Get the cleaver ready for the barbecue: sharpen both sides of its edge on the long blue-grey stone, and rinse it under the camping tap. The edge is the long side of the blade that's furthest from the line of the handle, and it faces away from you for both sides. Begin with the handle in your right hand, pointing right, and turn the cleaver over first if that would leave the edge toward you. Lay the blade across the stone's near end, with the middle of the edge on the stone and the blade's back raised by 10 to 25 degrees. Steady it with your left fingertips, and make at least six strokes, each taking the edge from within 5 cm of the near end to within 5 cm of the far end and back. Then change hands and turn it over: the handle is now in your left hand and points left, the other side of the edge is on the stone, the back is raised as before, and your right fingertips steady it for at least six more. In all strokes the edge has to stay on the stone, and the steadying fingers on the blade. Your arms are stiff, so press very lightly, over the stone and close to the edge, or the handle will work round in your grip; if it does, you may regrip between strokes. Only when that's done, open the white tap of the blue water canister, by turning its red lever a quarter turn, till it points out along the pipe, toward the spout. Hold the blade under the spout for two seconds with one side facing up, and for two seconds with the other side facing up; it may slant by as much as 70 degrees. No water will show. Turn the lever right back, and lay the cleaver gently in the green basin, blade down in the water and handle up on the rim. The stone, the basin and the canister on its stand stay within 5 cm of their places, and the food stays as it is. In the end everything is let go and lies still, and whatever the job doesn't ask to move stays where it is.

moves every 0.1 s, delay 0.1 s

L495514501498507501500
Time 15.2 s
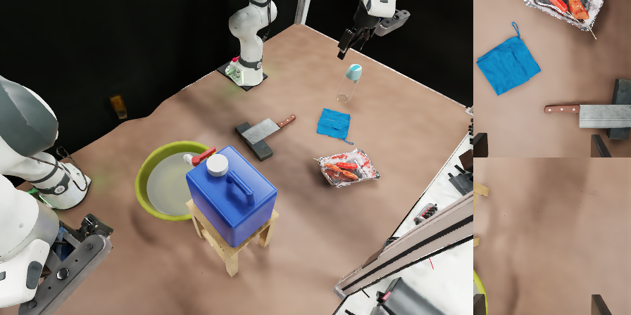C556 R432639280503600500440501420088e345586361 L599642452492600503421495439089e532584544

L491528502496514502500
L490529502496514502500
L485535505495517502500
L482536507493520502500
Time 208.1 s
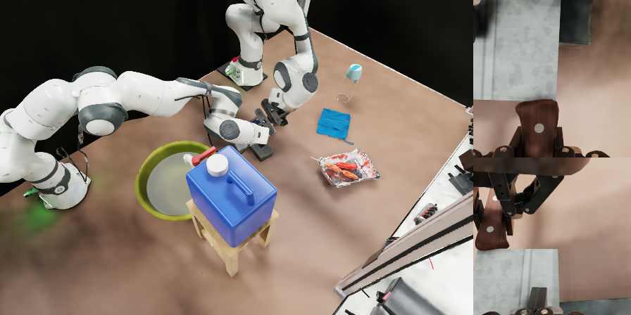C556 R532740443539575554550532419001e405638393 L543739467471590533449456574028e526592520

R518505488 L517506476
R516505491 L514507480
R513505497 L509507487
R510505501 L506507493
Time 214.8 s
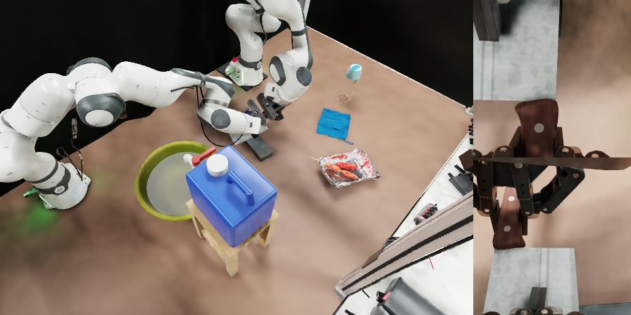C556 R526739454540574554550531419001e402634398 L539740475471590533449457575028e527589526

R525509477 L513504474503501503490
R526509477 L512505473503501503490
R526509477 L512505473502501503490
R526509476 L512505473502501503490
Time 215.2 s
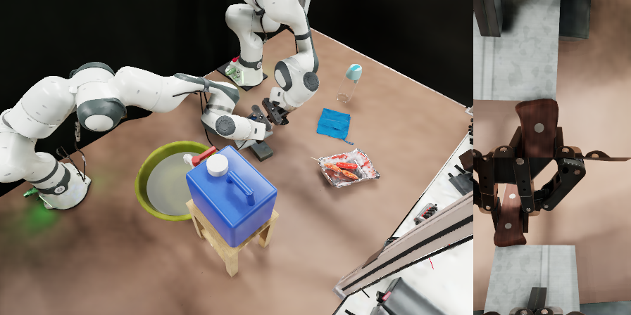C556 R530739447540574554550531419001e404636395 L544739468471590533449456574028e527591520

R525509477 L511505474502501503490
R525509478 L510505475502501503490
R522510483 L506506480502501503490
R519510486 L502506485502501503490
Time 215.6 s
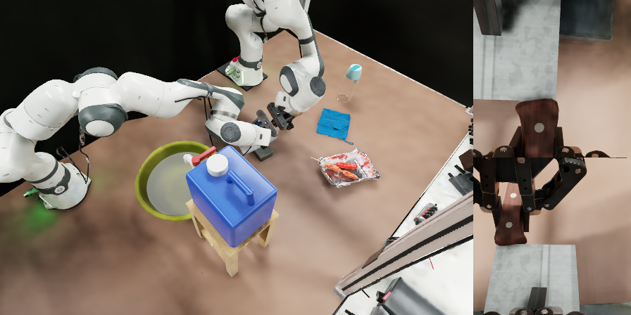C556 R534738440540574554551531420001e405638393 L549739461471590533449457574028e527594515

R514510492 L497506493502501503490
R511510497 L494506498502501503490
R507510501 L491505503502501503490
R505510503 L489504506502501503490
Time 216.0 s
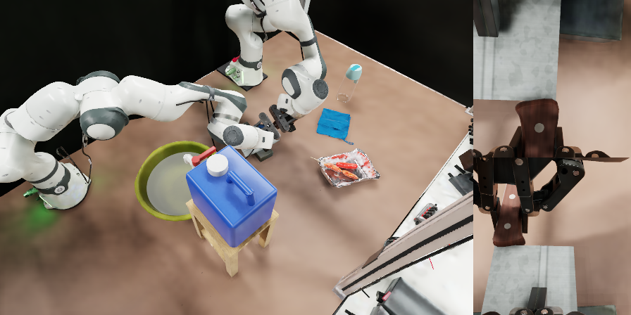C556 R536739438541573554551531420001e406640391 L550739459471590533450456575028e527595513

R502509506 L486504511502501503490
R500509510 L482504516502501503490
R497507515 L479503521502501503490
R494506517 L477502524
R492505519 L475500526
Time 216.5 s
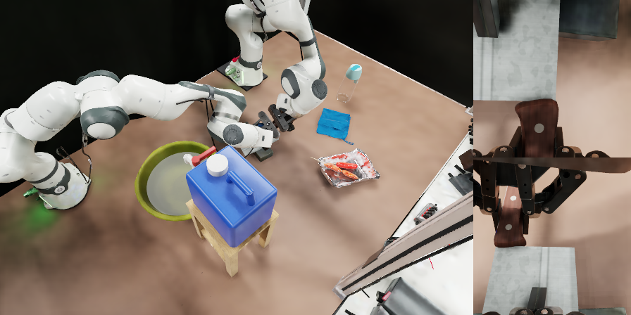C556 R535739440540574555552531420001e406640392 L549740462471589535450455574028e527595514

R490504519 L474498526
R488503519 L473497527
R486503520 L473497527
R485502520 L474496527
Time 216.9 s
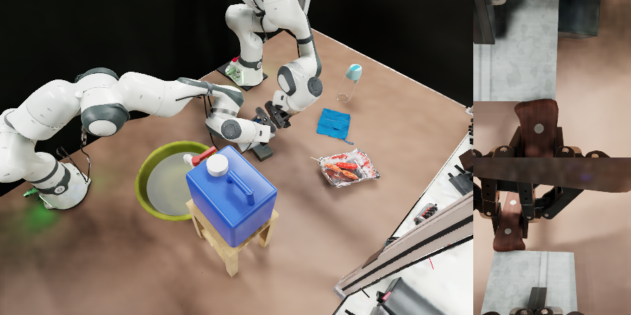C556 R533739447539574555553531421001e405639395 L545741468469588535450454573028e527593517

R485502519 L475496527
R485502519 L476496527
R485502518 L476496527
R485502518 L477496527
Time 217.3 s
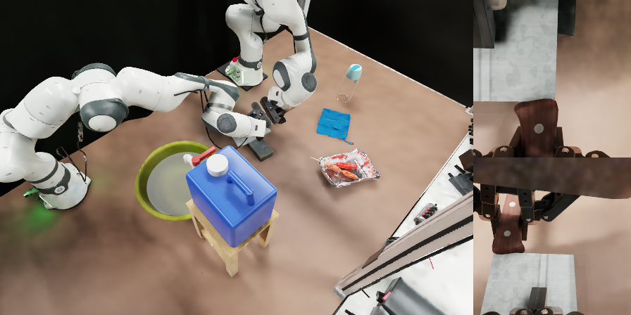C556 R529739453539574555553531421001e404637397 L540741474469588535451454573028e527591522

R485502518 L477496527
R484502519 L477496527
R485502518 L477496526
R489502512 L480496521
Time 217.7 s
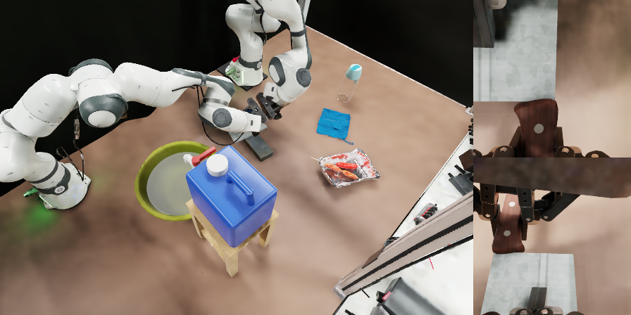C556 R525739460539574555553531421001e402635400 L536741481469588535451453573028e527588527

R491502510 L482496518
R493502509 L484497515
R494502508 L485498514
R494502508 L485498513
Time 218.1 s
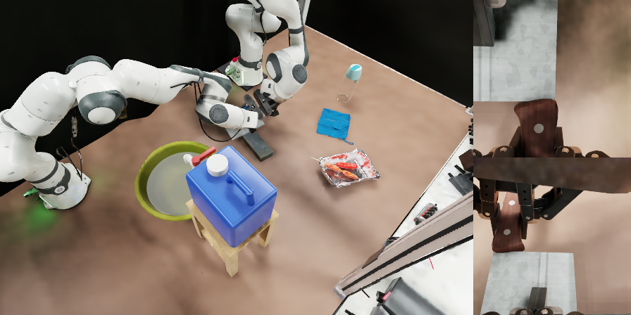C556 R522739464539574555553531421001e401634401 L534741485469588535450454574028e528587531

R495502508 L486499512
R495502508 L486499512
R495502508 L486499511
R496502507 L487499510
